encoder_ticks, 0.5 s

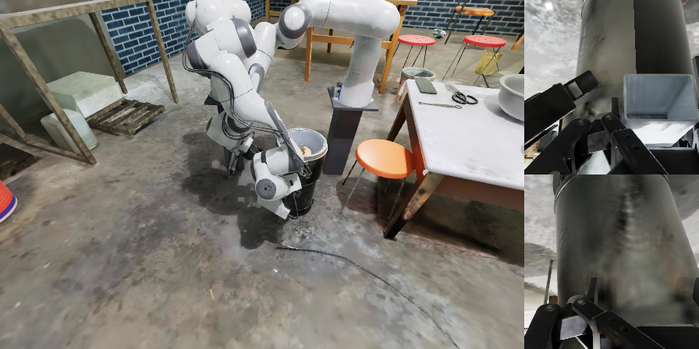R joints 9 83 20 -84 10 126 -140, 336 14 210, -70 24 -67, -45 -88 15, 88. L joints -89 83 30 -76 -18 104 -153, 268 -65 265, -5 76 -65, -100 -8 -1, 50. Camera 1082 -33 984, -72 -7 -69, -9 100 0
2148,2989,2275,1096,2161,3477,456,88,1039,2995,2394,1186,1845,3236,312,50

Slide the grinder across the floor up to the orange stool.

2174,3018,2303,1106,2198,3501,443,88,1012,3000,2409,1134,1858,3199,327,50
